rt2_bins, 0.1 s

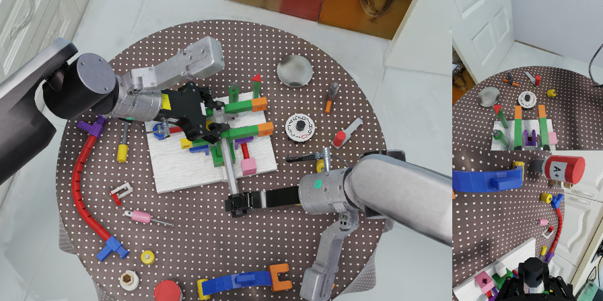R 355 -13 125, 1 72 -70, -19 68 70, 24. L 489 31 156, 17 -68 -71, -97 -25 2, 31. Camera 123 -6 1075, 32 2 -95, 6 -100 0

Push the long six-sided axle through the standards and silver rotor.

0 131 129 128 128 128 129 255 128 128 128 128 128 128 255
